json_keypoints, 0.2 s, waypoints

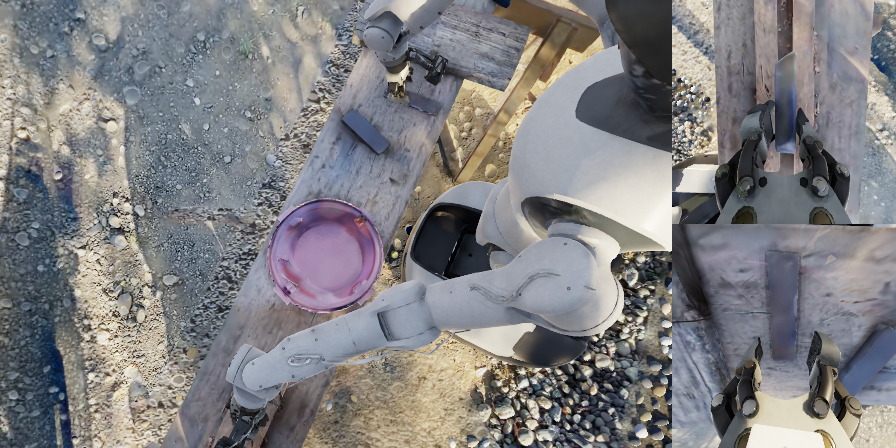R 376 -207 41, -38 -2 -93, -6 100 0, 65. L 365 749 76, -3 64 -77, 100 3 -1, 26. Camera 288 415 1106, 9 -18 -98, -90 -44 0
{"right": {"points": [421.6, -204.1, 152.5, 379.1, -249.1, 41.2, 373.6, -164.0, 41.5]}, "left": {"points": [368.6, 672.9, 168.1, 388.2, 750.1, 75.3, 341.7, 748.5, 75.8]}}

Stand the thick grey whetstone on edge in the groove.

{"right": {"points": [420.6, -205.0, 150.5, 378.0, -249.9, 39.4, 372.6, -165.6, 39.5]}, "left": {"points": [369.0, 673.8, 169.7, 375.9, 750.9, 77.4, 355.9, 750.1, 77.5]}}
